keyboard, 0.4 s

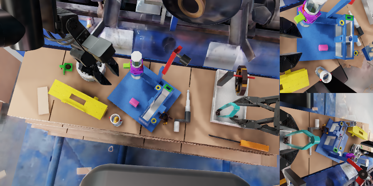R 287 713 125, -72 67 20, 19 -9 98, 40. L -93 736 242, 37 88 -29, -61 0 -79, 32. Camera 773, 0 97 25, 100 0 0

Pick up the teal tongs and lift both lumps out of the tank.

R> s1 x15
